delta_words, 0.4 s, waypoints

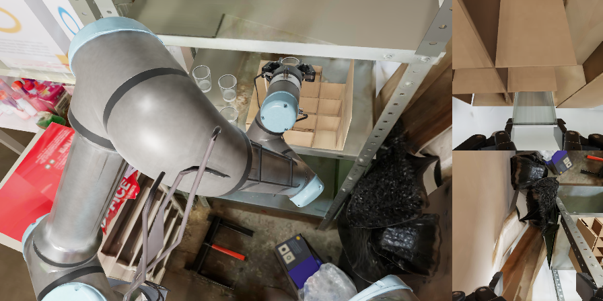R 422 326 224, 10 87 49, -98 0 20, 87. L 115 642 635, 20 43 88, -98 0 22, 52. Camera 751, -9 87 49, 99 11 0

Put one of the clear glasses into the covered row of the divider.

R open 1 L down 7 tipaway 0 close 40
